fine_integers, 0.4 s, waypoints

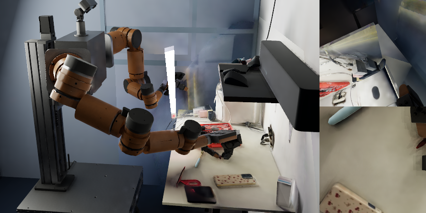R 651 -196 7, 9 0 -100, -98 -15 -9, 12, tips -95 -82 140, -87 -100 139, -55 -105 134, -38 -91 41, -19 -109 34. L 427 506 133, 93 -2 -36, -10 95 -30, 151, tips -94 46 167, -183 207 116, -159 231 111, -37 91 43, -19 109 34. Camera 519 -1836 857, -10 93 -34, 99 11 0
65109,-19606,689,-23418,20059,-1103,1221,-9524,-8217,14008,-8688,-9999,13940,-5536,-10522,13387,-3797,-9072,4122,-1910,-10898,3413,42686,50574,13261,-2951,19180,-2263,15100,-9410,4598,16704,-18280,20736,11553,-15917,23133,11132,-3692,9058,4262,-1868,10933,3431

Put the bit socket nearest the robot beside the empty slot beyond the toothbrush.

65135,-19602,679,-23417,20051,-1080,1723,-9495,-8146,14090,-8649,-9985,14026,-5854,-11078,13757,-3797,-9075,4130,-1906,-10897,3426,42686,50574,13262,-2950,19180,-2263,15100,-9410,4624,16693,-18287,20742,11548,-15920,23136,11130,-3739,9086,4176,-1875,10941,3424
